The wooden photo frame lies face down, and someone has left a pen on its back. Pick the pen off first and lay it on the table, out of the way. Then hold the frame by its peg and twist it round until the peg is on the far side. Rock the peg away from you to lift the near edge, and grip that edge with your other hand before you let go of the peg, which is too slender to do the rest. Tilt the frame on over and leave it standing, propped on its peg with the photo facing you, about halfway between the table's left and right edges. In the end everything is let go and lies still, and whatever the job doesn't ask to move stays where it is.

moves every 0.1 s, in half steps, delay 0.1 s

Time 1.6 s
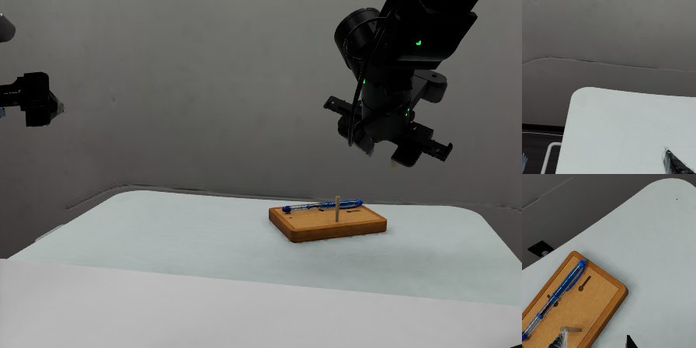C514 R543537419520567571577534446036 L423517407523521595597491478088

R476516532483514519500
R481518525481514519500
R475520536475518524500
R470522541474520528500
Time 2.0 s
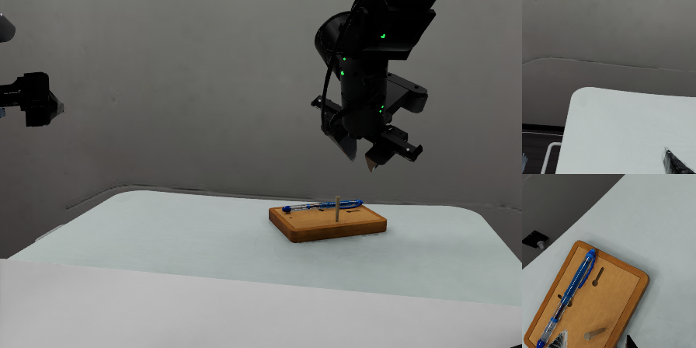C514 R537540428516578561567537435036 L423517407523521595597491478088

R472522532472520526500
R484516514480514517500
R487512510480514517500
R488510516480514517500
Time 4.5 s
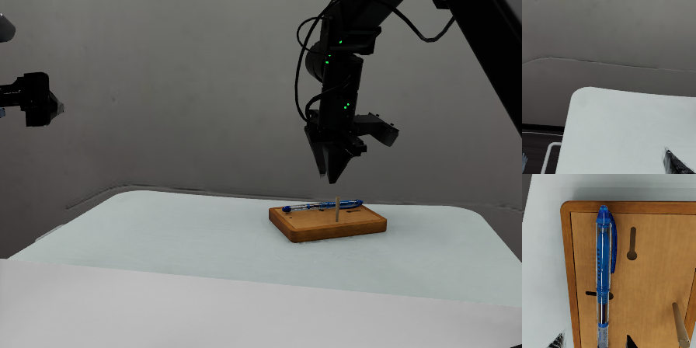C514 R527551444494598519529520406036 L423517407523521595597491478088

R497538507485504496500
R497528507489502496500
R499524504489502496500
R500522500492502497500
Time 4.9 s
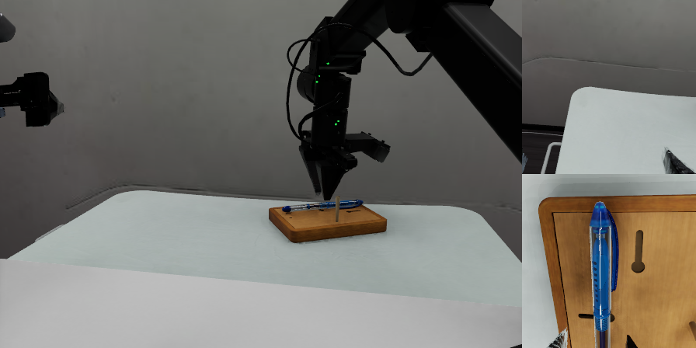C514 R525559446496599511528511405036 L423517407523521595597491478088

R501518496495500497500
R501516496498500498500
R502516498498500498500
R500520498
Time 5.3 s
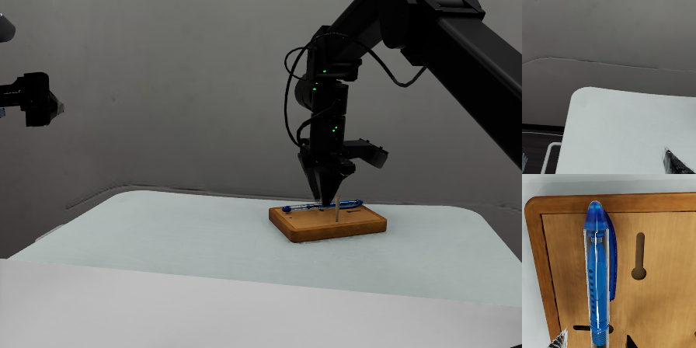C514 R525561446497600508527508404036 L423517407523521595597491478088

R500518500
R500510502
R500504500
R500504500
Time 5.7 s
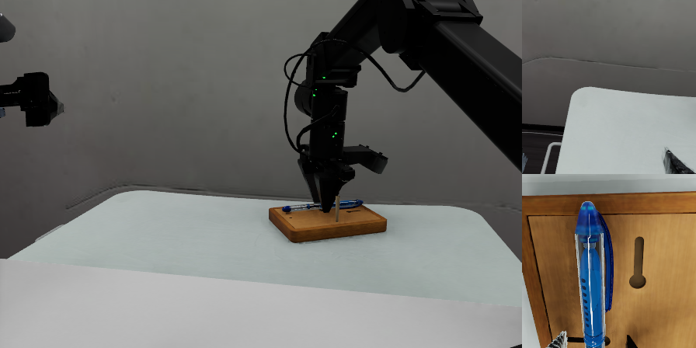C514 R525564446498600507527507404036 L423517407523521595597491478088

R500504500
R500504502
R500504502
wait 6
R500502500498500500470
R500502500498500500470
R501502496498500498483
R501500496498500500495
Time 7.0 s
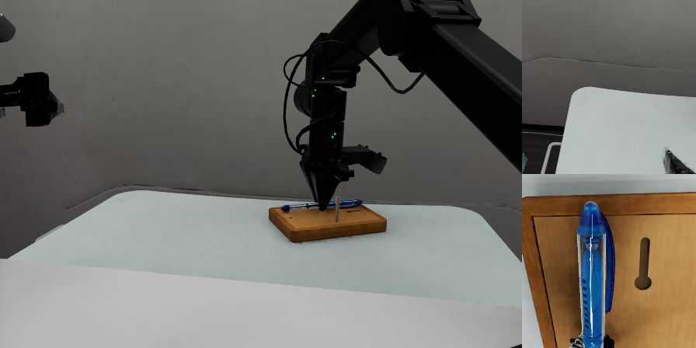C514 R525564446498600507527508404012 L423517407523521595597491478088

R501500496498500500495
R501502496498500500495
R501486496
R501472496
R501444496
R500420500
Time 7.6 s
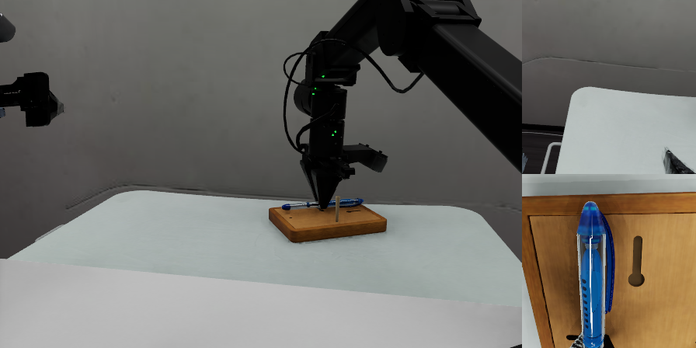C514 R526562446498600506527506404012 L423517407523521595597491478088

R500424500
R501438496
R501464494
R501484494
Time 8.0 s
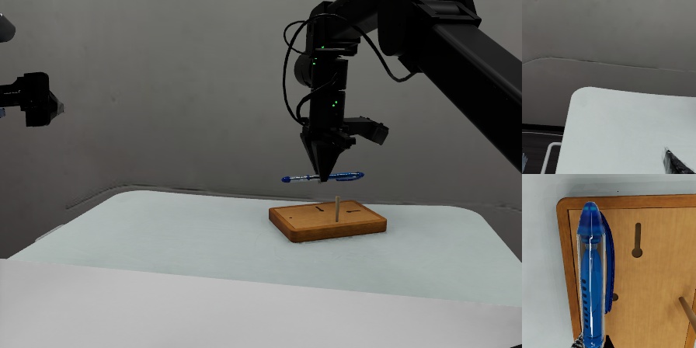C514 R525551447498600507527507404012 L423517407523521595597491478088

R499492496
R500492498
R500492498
R500492498
R500492500
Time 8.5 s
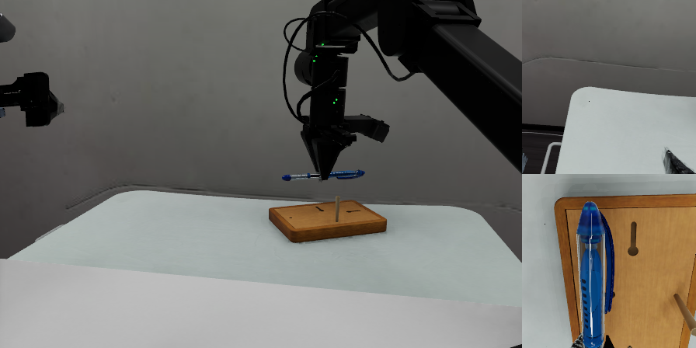C514 R526550446498600506527506404012 L423517407523521595597491478088

R498492500
R498494500
hold
hold
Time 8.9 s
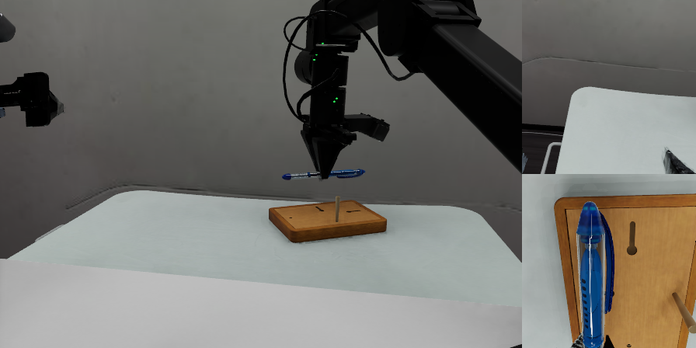C514 R526550446498600506527506404012 L423517407523521595597491478088

R498496502
R498496502
hold
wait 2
R513502490500496498490
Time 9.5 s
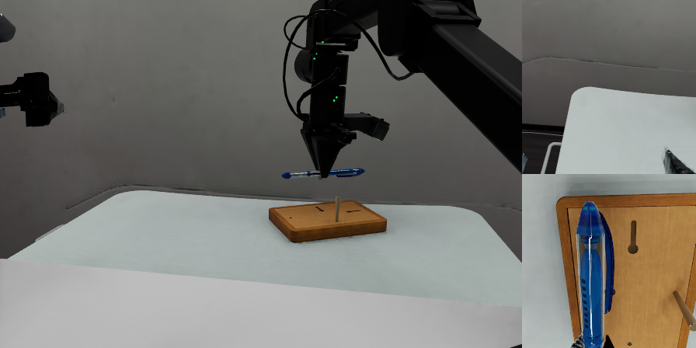C514 R525549446498600506527507404012 L423517407523521595597491478088

R523504480500492498490
R540502472500486498490
R554500468502480500490
R552500470502480500490
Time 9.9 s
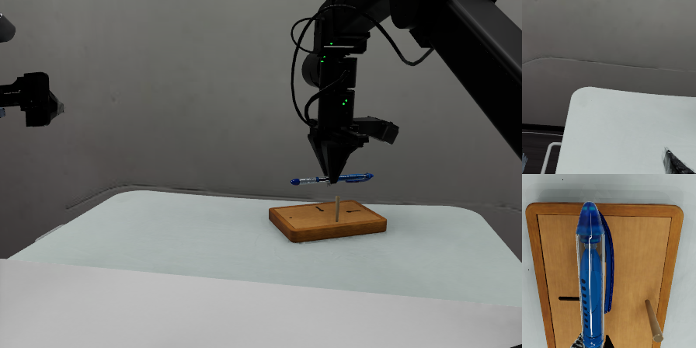C514 R530551440499600503532503405012 L423517407523521595597491478088

R550502468502478500490
R553504464502476500490
R557504459502476500490
R535502479502484500490
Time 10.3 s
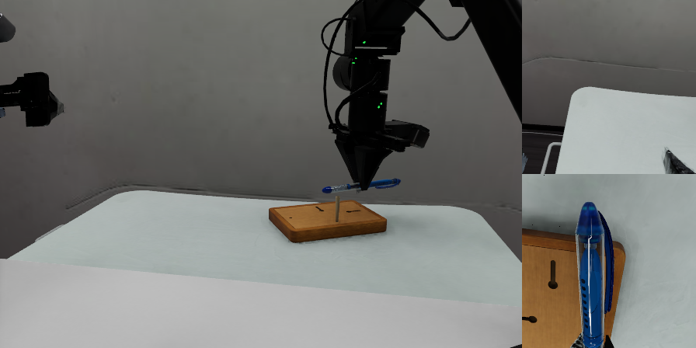C514 R541551431498600501544502410012 L423517407523521595597491478088

R537502478502482498490
R544506467500478498490
R556506455500476498490
R541502478502484500490
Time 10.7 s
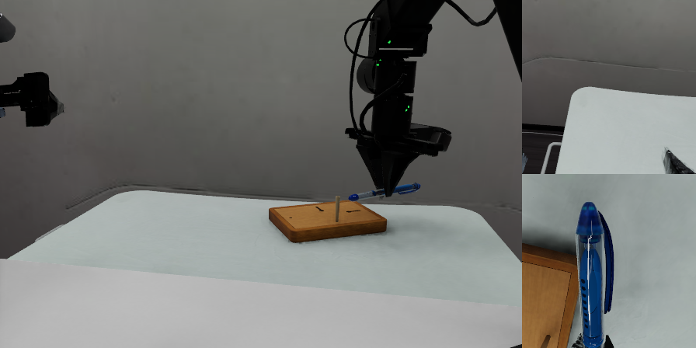C514 R549552424499600500554501416012 L423517407523521595597491478088

R539504478502484498490
R544510467500478498490
R552512458498478498490
R553524464500480498490
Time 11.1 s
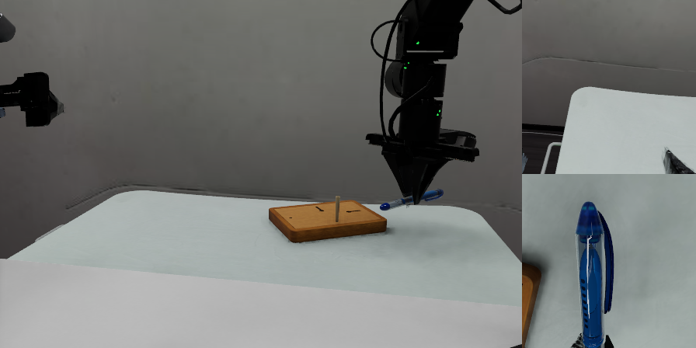C514 R557553418499600499562500421012 L423517407523521595597491478088

R546538469500480498490
R533554479502484498490
R524560486502488498490
R516552496502492498490
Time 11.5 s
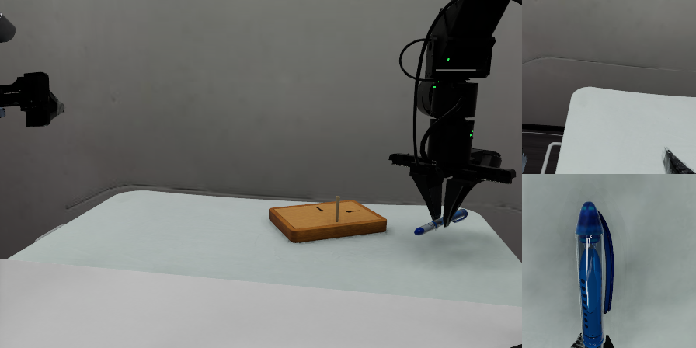C514 R565560411499600498569499428012 L423517407523521595597491478088

R512546498502494498490
R508530501
R506520501
R504510499500498498525
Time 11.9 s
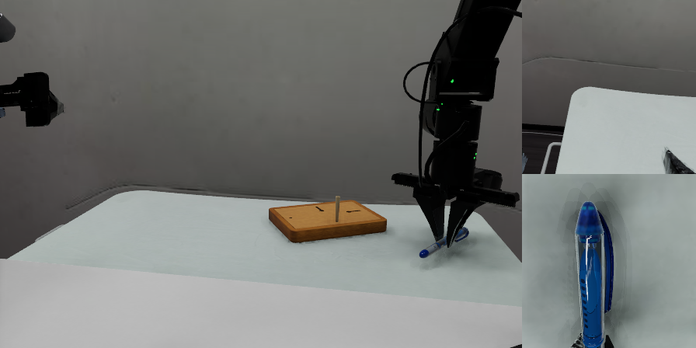C514 R566567411499600499571500430012 L423517407523521595597491478088

R504508497498498498525
R504508497498498498518
R504508497
R504506497
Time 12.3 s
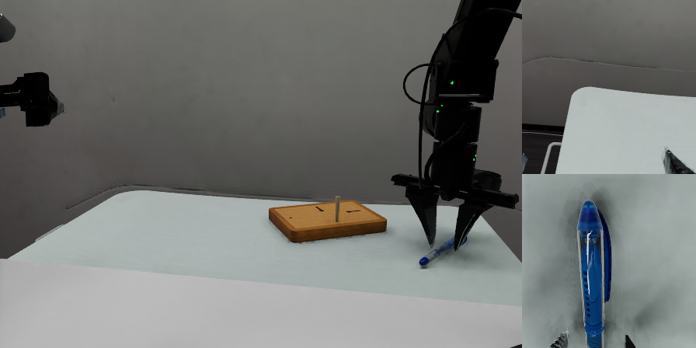C514 R566567411499600499571500430035 L423517407523521595597491478088

R504504497
R504502499
R502482500
R500462500
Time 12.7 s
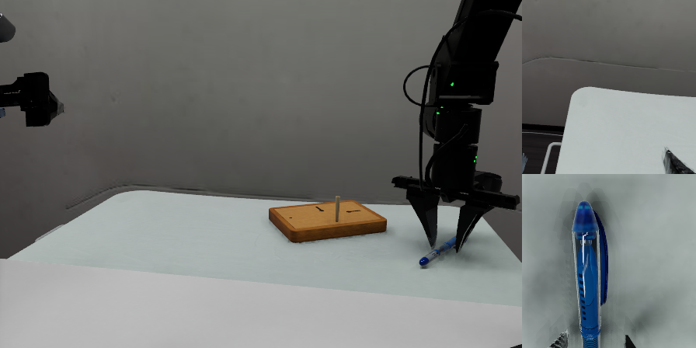C514 R566568410500600498572499430035 L423517407523521595597491478088

R500446500
R500442500
R499464496
R499484496
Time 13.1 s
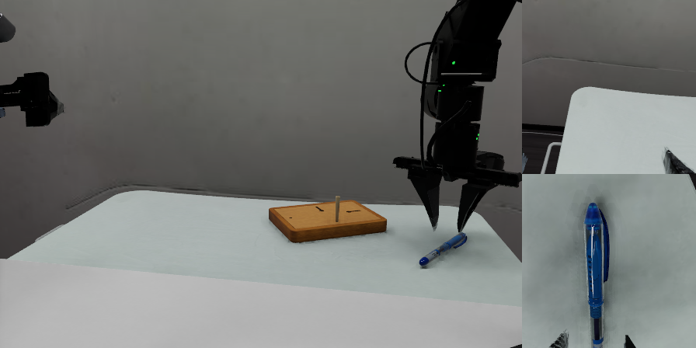C514 R567559411500600499572499430035 L423517407523521595597491478088

R500494498
R500496500
R500496500
R500496500
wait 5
R484500513500508500500
R468500527500516500500
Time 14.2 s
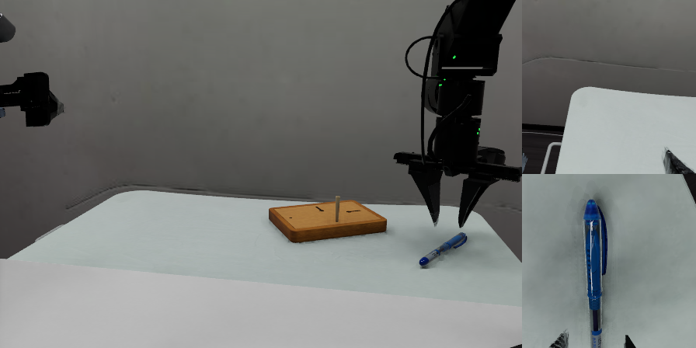C514 R566558411500600499571499430035 L423517407523521595597491478088

R451504540500526500500
R441508541498532500500
R447508538496534501500
R447508540496534501500
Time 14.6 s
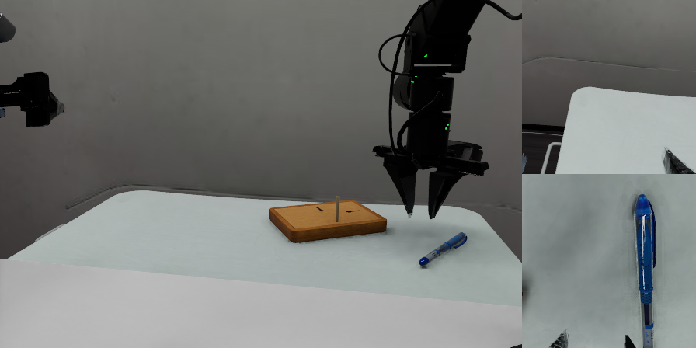C514 R558558419500600500561500421035 L423517407523521595597491478088

R445508540496536501500
R447508538498534500500
R444510534498532500500
R444510534496532499500
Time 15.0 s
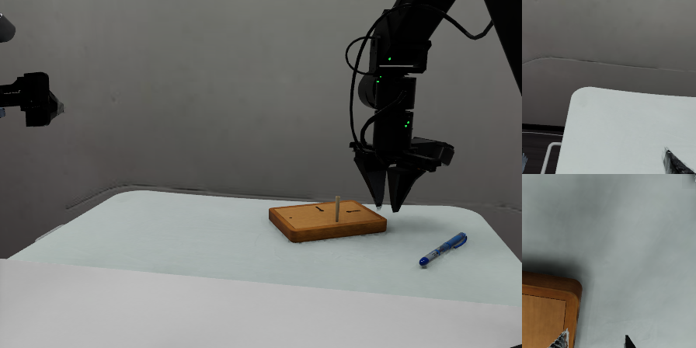C514 R548558428500600500544500410035 L423517407523521595597491478088

R449510528496528499500
R456514506496518499500
R465516493496510499500
R470516490498506498500
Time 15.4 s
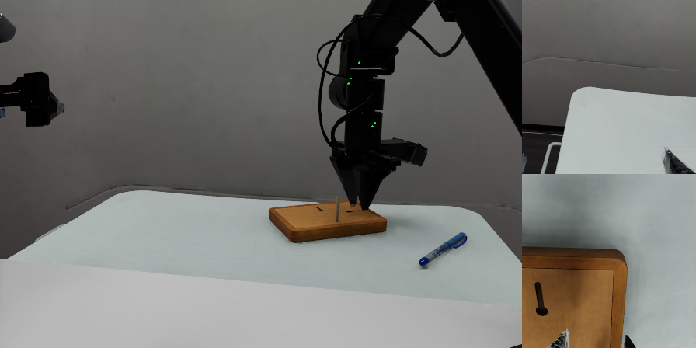C514 R538559433500600499532499405035 L423517407523521595597491478088

R473514492
R479512495
R483512496
R487512496
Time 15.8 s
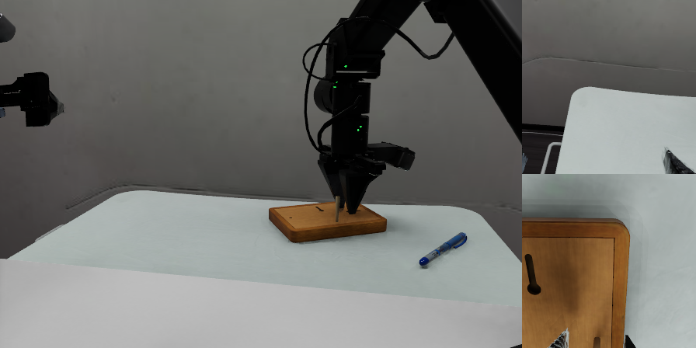C514 R533560432500600499531499405035 L423517407523521595597491478088

R487512494
R485514494
R485514494
R491512495
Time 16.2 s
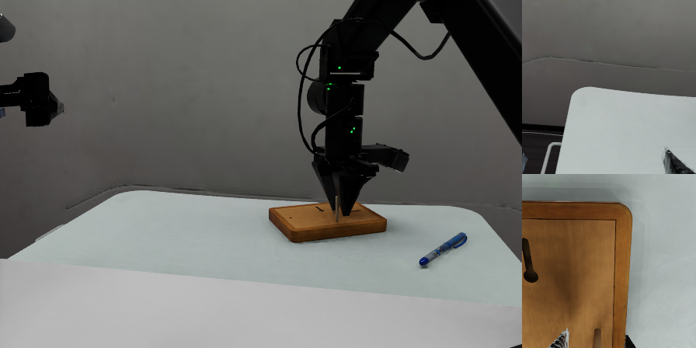C514 R531561431500600499531499405035 L423517407523521595597491478088

R497510496
R500508498
R500508498
R500508498
R500508498
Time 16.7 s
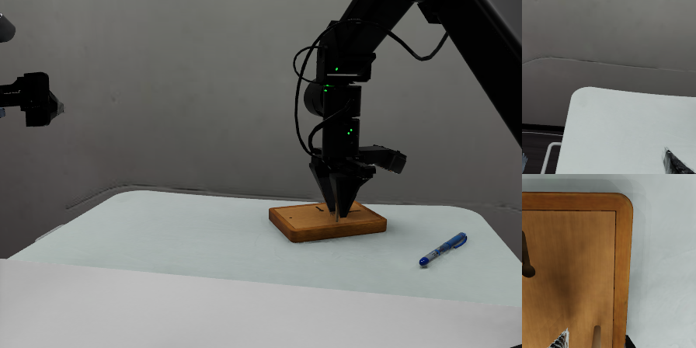C514 R530561431500600499530499405035 L423517407523521595597491478088

R500504498
R498502500
hold
hold
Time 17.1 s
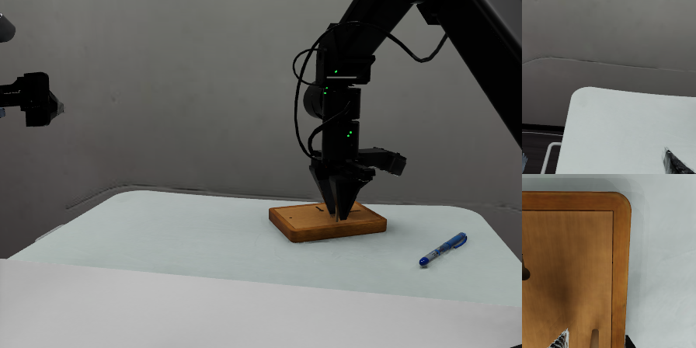C514 R530562430501600498530498405035 L423517407523521595597491478088

hold
hold
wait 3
R502500500500502500465
R500500500500502500465
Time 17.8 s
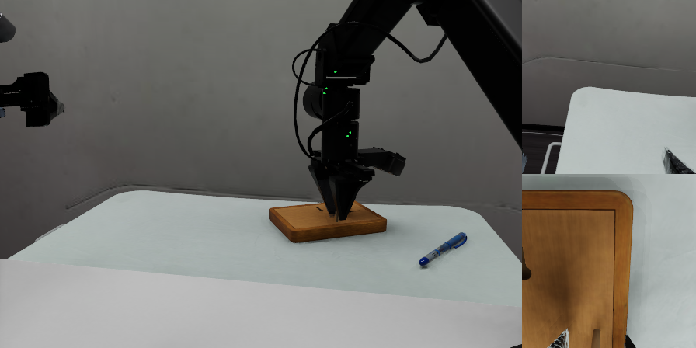C514 R530562431501600498530498405028 L423517407523521595597491478088

R500500500500500500479
R500500500500500500495
R500500500500500500495
R500500500500500500495
R495498491500490500495 L516508496493500493466
